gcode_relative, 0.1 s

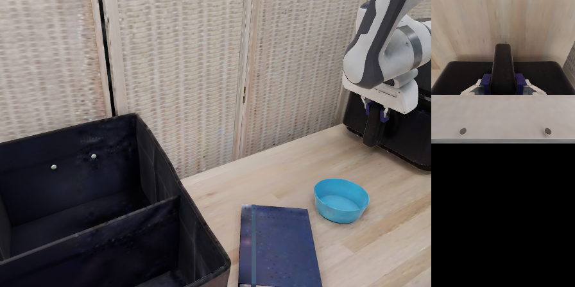R 449 -339 129, -1 -32 -95, 100 -4 0, 33. Camera -88 508 551, 73 -47 -50, -54 -84 2

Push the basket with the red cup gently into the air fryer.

G91 G1 X-0.4 Y-3.0 Z-0.2 A0.0 B0.0 C0.0 S27.6
